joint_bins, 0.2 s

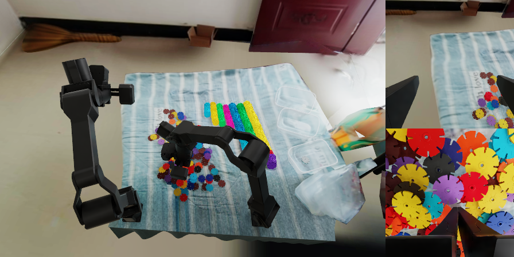R joints 54 112 72 -49 -1 -25, 203 54 12, 1 2 -100, 98 -18 0, 0. L joints 19 68 74 -46 16 13, 333 296 300, 78 -2 -63, -2 -100 1, 86. Camera -184 8 862, 55 2 -83, 3 -100 0

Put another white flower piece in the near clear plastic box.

130 126 126 128 129 129 0 128 128 128 128 128 128 255
